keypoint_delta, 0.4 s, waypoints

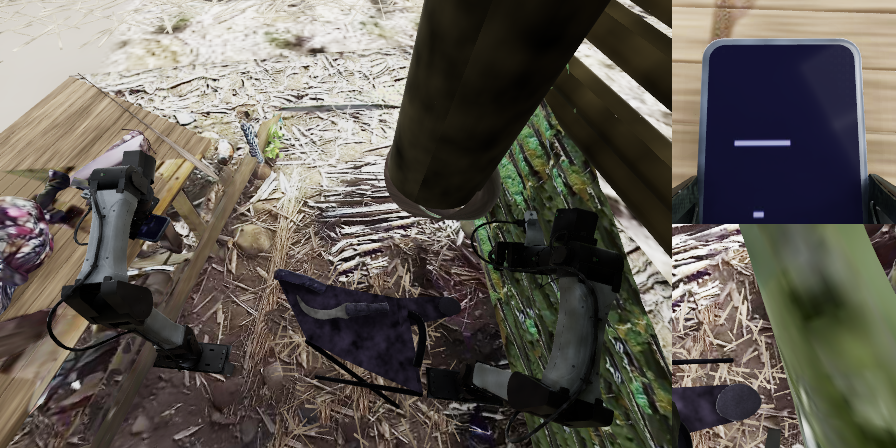R 450 675 323, 2 88 47, 100 2 -7, 98. L -537 701 432, -57 82 10, 20 2 98, 81. Camera 1378, 2 85 52, 100 -2 0

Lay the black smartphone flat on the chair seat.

R500500500495500500504500500 L523494492447458466466461546
